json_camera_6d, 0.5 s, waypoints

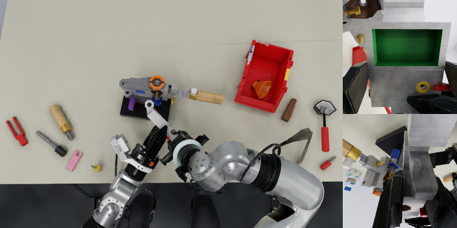R 9 54 685, -25 -27 93, -72 70 1, 20. L -20 31 691, 52 -85 -4, 8 10 -99, 81. Camera 823, 0 -26 -97
{"right": {"position": [0.009, 0.054, 0.685], "rotation": [0.648, 0.666, 0.369, -0.718, 0.696, 0.006], "gripper": 0.020}, "left": {"position": [-0.020, 0.031, 0.691], "rotation": [-0.849, -0.515, -0.121, 0.082, 0.098, -0.992], "gripper": 0.081}}

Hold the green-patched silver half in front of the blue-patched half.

{"right": {"position": [0.009, 0.054, 0.685], "rotation": [0.646, 0.667, 0.370, -0.719, 0.695, 0.001], "gripper": 0.005}, "left": {"position": [-0.037, 0.054, 0.692], "rotation": [-0.845, -0.513, -0.149, 0.101, 0.120, -0.988], "gripper": 0.082}}
